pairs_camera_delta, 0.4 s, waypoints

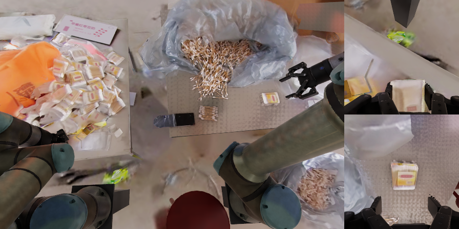R 481 -110 769, -54 34 77, 9 93 -35, 76. L -465 133 743, -1 36 93, -81 54 -22, 51. Camera 762, 2 -35 -94

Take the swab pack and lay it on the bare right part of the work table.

R: position x=-108 y=-16 z=-25 rotation rx=-0.5 ry=-3.9 rz=-4.7 | L: position x=+92 y=-62 z=-75 rotation rx=+0.0 ry=+5.4 rz=+14.4 grip=-40
